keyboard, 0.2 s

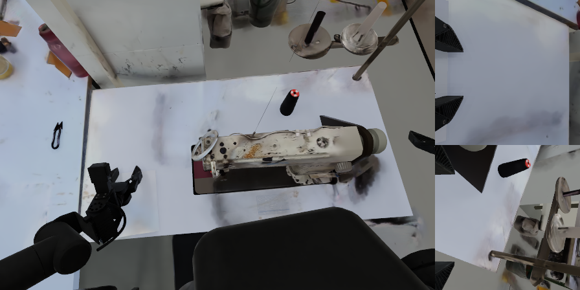R 571 629 279, -46 59 67, 82 -1 57, 108. L -306 802 169, -7 72 69, 99 0 10, 63. Camera 814, 0 95 31, 100 0 0

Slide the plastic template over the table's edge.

L> d2 s20 q1
